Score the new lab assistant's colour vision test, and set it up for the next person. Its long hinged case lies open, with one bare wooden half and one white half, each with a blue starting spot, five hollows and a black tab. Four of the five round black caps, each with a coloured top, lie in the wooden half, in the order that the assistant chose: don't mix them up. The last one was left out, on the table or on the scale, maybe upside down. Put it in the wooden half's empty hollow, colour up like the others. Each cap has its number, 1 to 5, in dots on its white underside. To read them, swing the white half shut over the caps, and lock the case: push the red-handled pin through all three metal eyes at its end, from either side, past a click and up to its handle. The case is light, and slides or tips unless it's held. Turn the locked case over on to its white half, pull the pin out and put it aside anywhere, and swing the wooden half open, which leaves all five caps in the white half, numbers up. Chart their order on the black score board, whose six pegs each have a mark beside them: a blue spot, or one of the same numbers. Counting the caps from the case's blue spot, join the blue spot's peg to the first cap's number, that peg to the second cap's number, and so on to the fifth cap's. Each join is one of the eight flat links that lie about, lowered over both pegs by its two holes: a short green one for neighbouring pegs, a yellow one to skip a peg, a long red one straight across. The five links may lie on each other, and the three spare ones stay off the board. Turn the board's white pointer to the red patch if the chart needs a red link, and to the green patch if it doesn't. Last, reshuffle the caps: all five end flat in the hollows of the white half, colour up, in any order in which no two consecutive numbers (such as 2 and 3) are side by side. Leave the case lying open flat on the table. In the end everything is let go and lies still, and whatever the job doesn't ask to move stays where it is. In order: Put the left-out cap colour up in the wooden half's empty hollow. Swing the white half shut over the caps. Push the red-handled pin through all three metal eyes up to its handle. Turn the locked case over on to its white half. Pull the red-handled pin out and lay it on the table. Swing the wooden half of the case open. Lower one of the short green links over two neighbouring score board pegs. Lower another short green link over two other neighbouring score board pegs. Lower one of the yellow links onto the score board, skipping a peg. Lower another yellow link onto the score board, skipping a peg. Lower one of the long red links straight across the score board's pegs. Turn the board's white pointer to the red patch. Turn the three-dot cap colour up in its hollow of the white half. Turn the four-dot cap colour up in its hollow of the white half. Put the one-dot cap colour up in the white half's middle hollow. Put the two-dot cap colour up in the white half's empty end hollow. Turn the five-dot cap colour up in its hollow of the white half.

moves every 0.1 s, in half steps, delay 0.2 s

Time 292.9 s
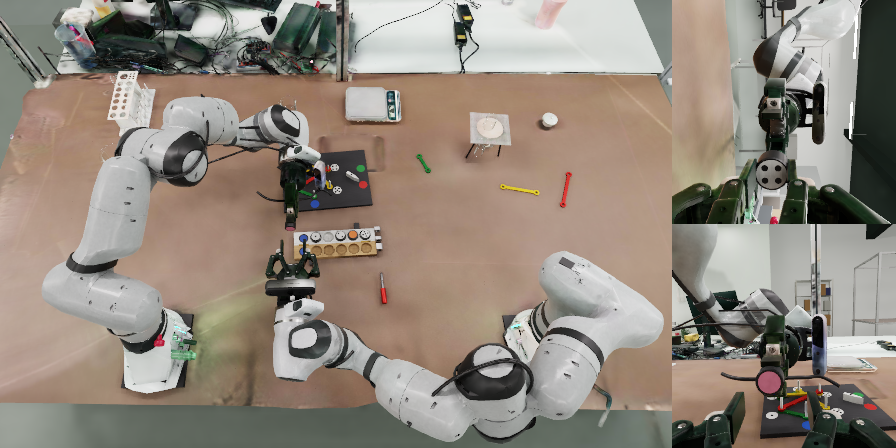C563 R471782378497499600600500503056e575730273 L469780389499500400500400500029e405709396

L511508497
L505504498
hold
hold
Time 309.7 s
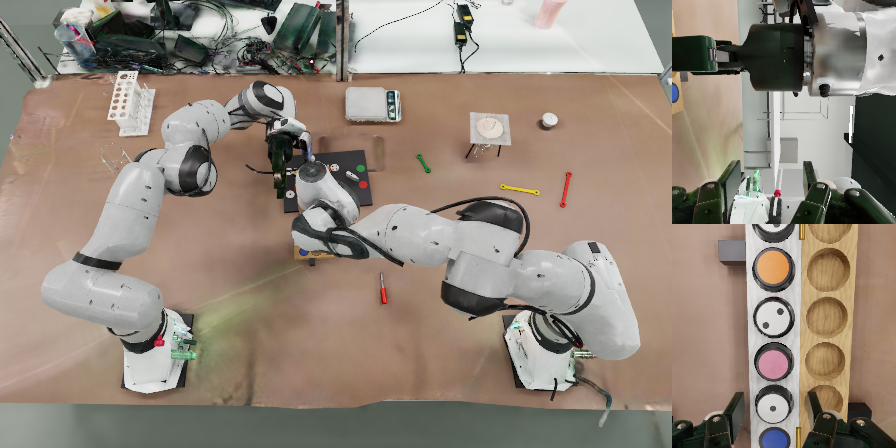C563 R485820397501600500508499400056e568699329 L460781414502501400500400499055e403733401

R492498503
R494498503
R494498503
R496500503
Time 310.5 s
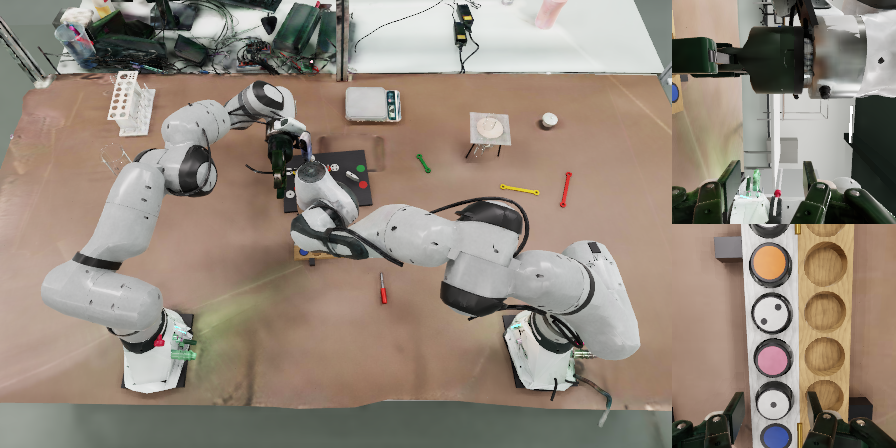C563 R484820397500600500506500400056e567699329 L460781414502501400500400499055e403733401

hold
hold
hold
R502500501501498498460
R502500501501498498460
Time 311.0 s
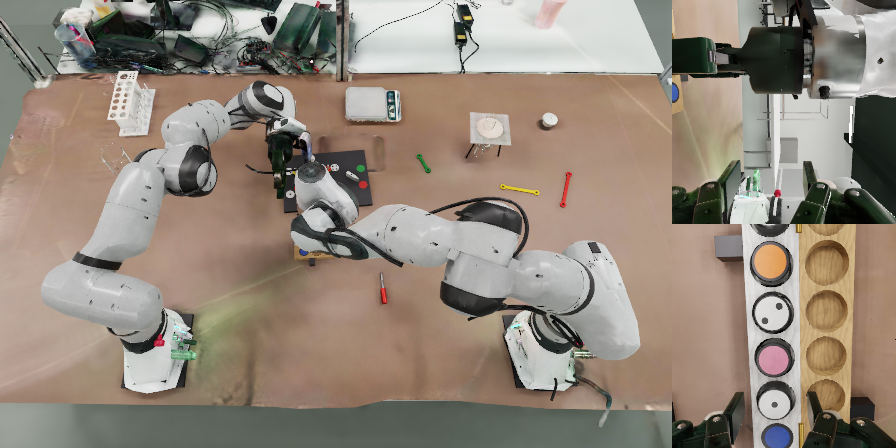C563 R484820398500600500506500400056e567699329 L460781414502501400500400499055e403733401

R502486501501498498460
R501472503501498498460
R500442500505496496471
R502416496507492490471
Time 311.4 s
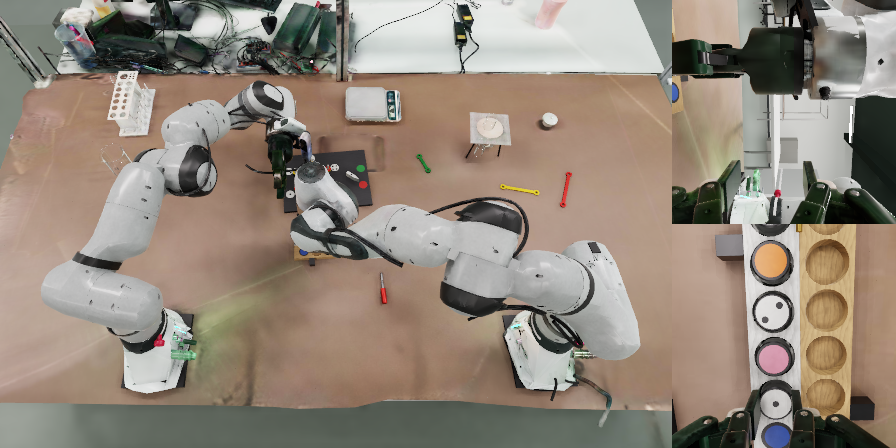C563 R484820398500600500506500400029e567699329 L460781414502501400500400499055e403733401

R505422491506494492471
R505432478513488484490
R510448472519480476490
R509460469525474470490
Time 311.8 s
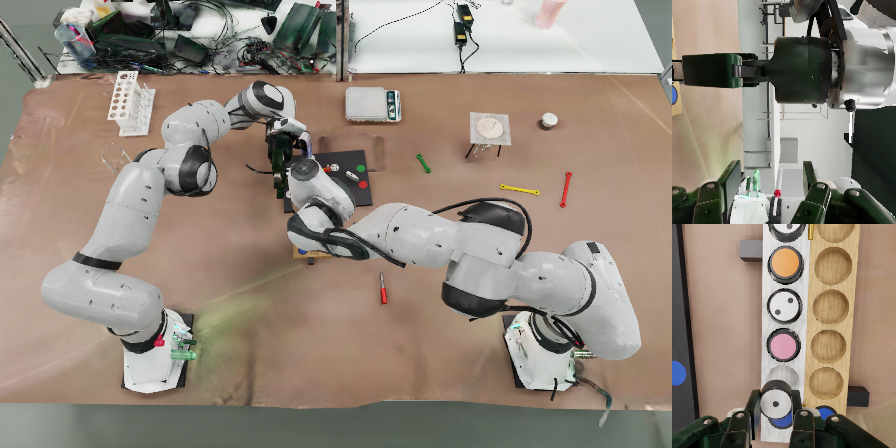C563 R482812399502600506510505401029e568698328 L460781414502501400500400499055e403733401

R505464469528472467490
R503468477531472467490
R501470485534472466490
R501472489536472465490
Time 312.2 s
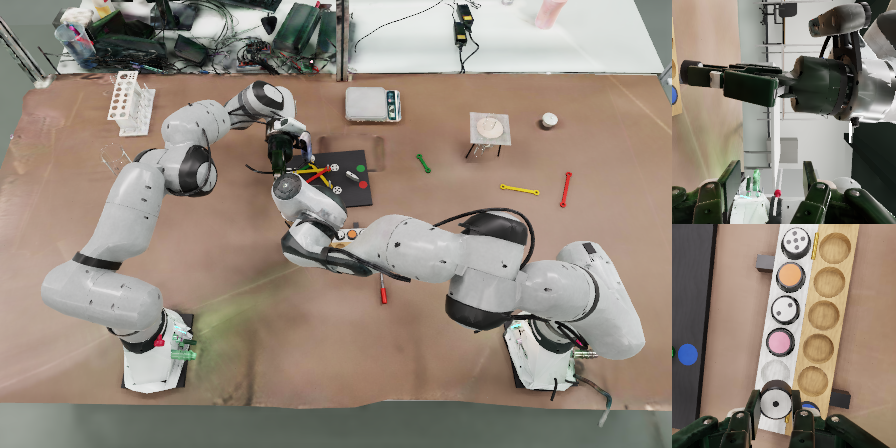C563 R481807395513598518524515404029e568698322 L460781414502501400500400499055e403733401

R500472491536472465490
R498470490536472465490
R498468490536472465490
R497464492536470465490
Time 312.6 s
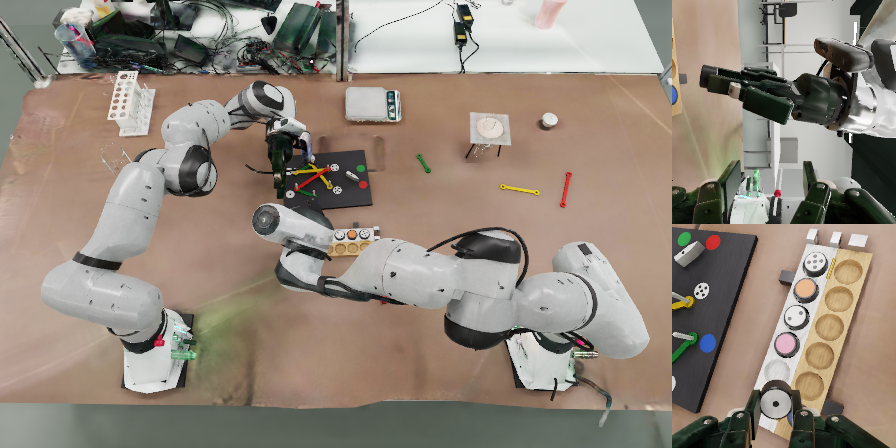C563 R480804391523590537542525413029e566702314 L460781414502501400500400499055e403733401

R497462492538470466490
R499460493536470465490
R500460491537470463490
R500458491537470463490
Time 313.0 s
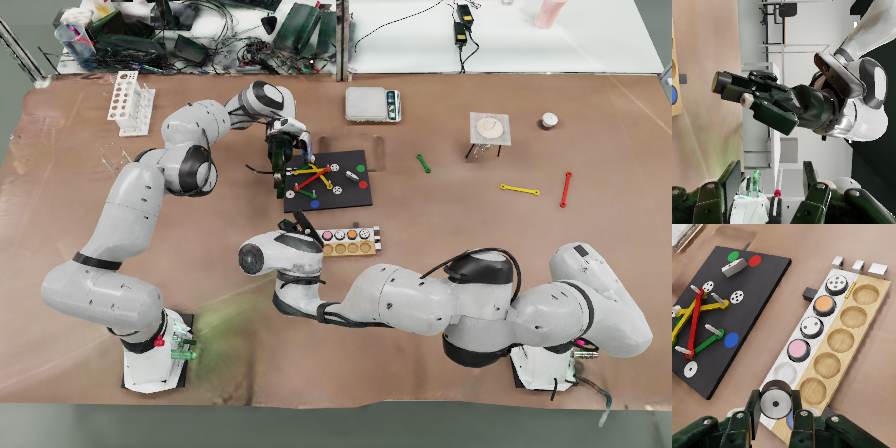C563 R478801389528578556558532425029e565708307 L460781414502501400500400499055e403733401

R499456493536468462490
R499456493536468460490
R499452493536468460490
R500452491536470460490
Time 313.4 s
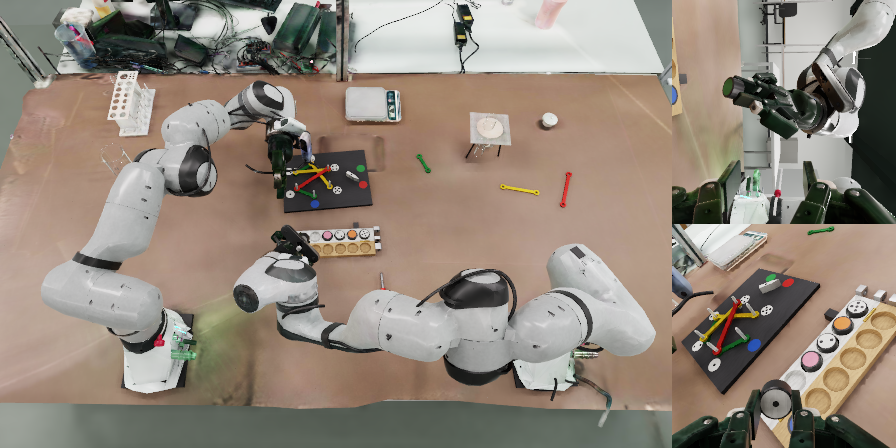C563 R476798386529563573574534442029e565713300 L460781414502501400500400499055e403733401

R498450490536470460490
R502452492535472464490 L516500474
R504452493533476467490 L531500449
R509454496529480470490 L541498429
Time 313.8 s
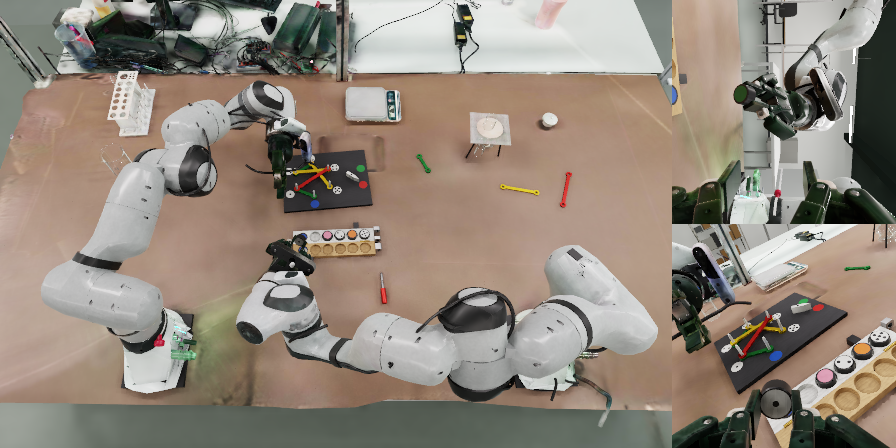C563 R474794383524545586587530460029e565719293 L460781414502501400500400499055e403732401

R513454498527480469490e518506457 L546492416
R513454500526480471490e520502458 L547486410
R514456498524482472490 L544484415
R517464502516488477490 L532484438
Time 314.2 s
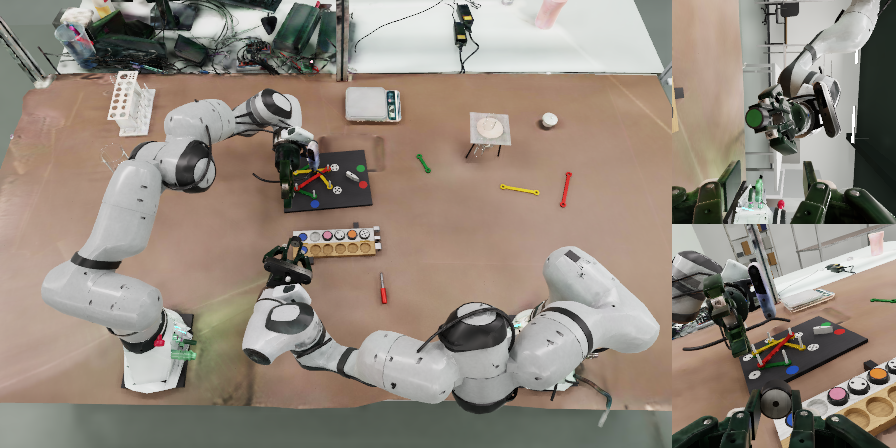C563 R472791380517529594594524475029e567723288 L466783405501502400500400498055e404724400

R513462500522484475490 L519486463
R508456497526478471490 L511488483496496500500
R506452501534472466490 L509490496494494499500
R508450502536470462490 L509490500495494497500
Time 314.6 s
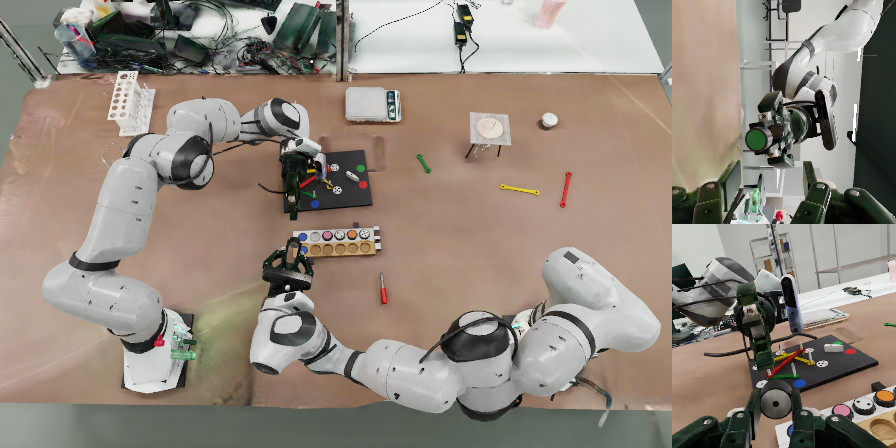C563 R471789379512519598597517485029e568724284 L470782396499502400501400498055e406716397

R514456516529478470490 L510492503495494497500
R516462529520488479490 L510490503496494498500
R519464537512496486490 L507492504
R516464538507498490490 L506494501
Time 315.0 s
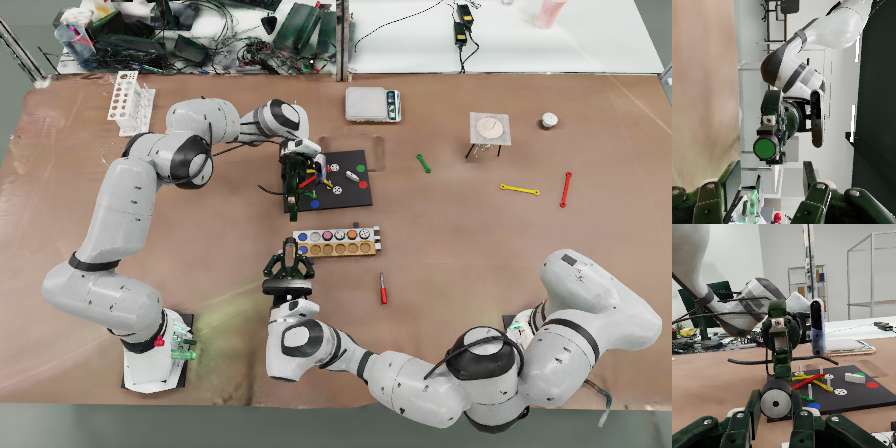C563 R469787378499504600600505501029e571727279 L470782396500501400501400499055e406715397

R515466535505500491490 L504496500
R515470532505500491490 L505496498
R515472532505500491490 L504498497
R513474532505500491490
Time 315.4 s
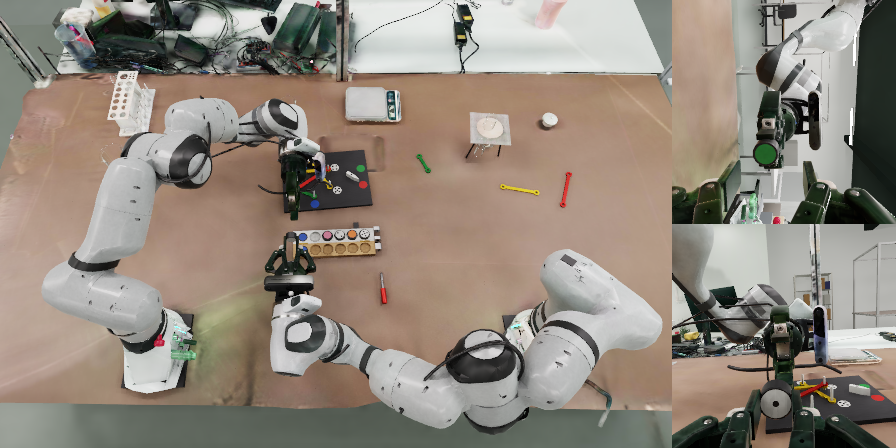C563 R469785381497501600600503503029e571728278 L471781396502500400500400500055e405715398

R513474527505500491490
R513474523504500493490
R514474516504500493490
R515474515504502493490
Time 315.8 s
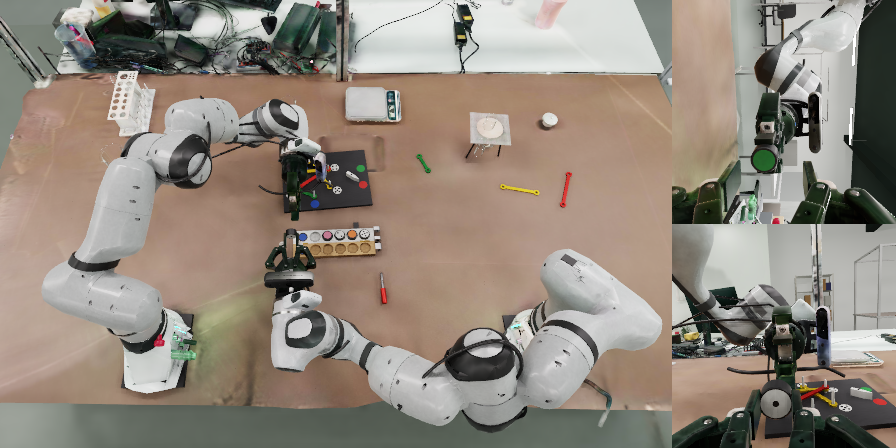C563 R469785384497501600600503503029e571728279 L471781396502500400500400500055e405715398

R515474515504502493490
R515474515504502493490
R514478512503502495490
R512484504
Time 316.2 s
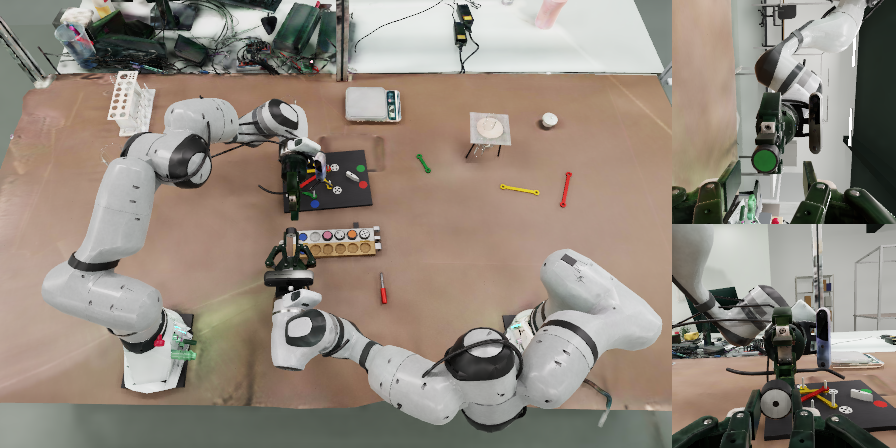C563 R469784385497500600600502503029e571728279 L471781396502500400500400500055e405715398

R508492497
R505498494
R503500495
hold
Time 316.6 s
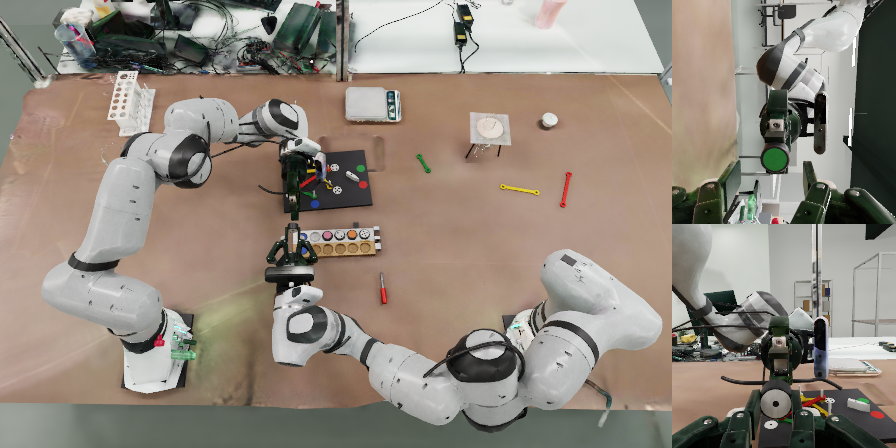C563 R471782386498499600600500502029e571728279 L471781396502500400500400500055e405715398

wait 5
L500500491
R502502501 L499498481
L499496472
L498494465
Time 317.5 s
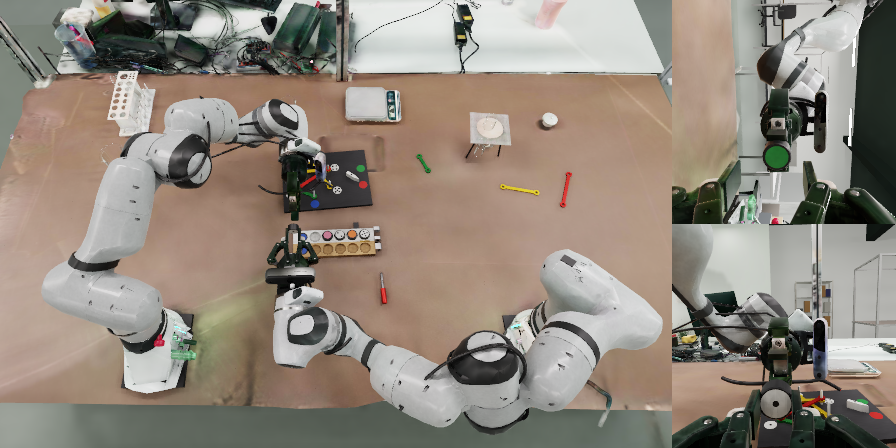C563 R471782386497498600600499503029e571727278 L471781395502500400500400500055e405715398

L497492467
L496492469
L495492470
R502504501 L497494471
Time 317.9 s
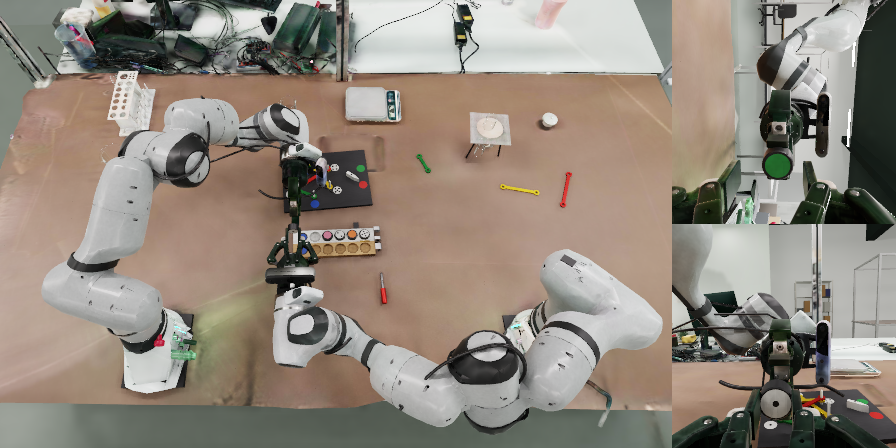C563 R471782386497499600600500503029e571727278 L472781391502500400502400500055e405712397

R503504499 L495494479
R501506498 L496494487
R501504498 L497494492501500494500
L499496497501500494500
